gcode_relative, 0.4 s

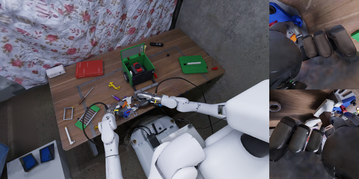R 402 167 50, -2 71 -70, -100 -2 1, 15, tips -59 -149 229, -60 -175 228, -25 -142 141, -5 -144 132, 11 -151 128. L 391 266 30, -23 -29 -93, 92 25 -31, 0, tips -62 159 209, -64 169 214, -35 149 126, -22 154 116, -3 163 109. Camera 30 341 963, 46 -23 -86, -45 -89 0

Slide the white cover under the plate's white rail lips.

T1 G91 G1 X-0.3 Y6.5 Z-0.6 A0.0 B0.0 C0.0 S0.0
